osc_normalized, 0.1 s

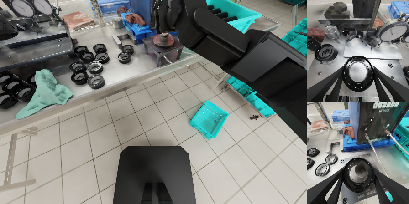R 692 -20 152, 81 26 -53, 30 -95 -1, 67. L 603 563 159, 66 39 -64, 51 -86 1, 66. Base. Camera 219 27 343, 49 -1 -87, 1 -100 2

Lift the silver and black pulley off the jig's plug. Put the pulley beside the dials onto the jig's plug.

[-0.025, -0.083, 0.042, 0.010, -0.020, 0.017, -0.10, -0.010, -0.040, 0.022, 0.009, -0.003, -0.050, -0.09, 0.000, 0.000, 0.000]
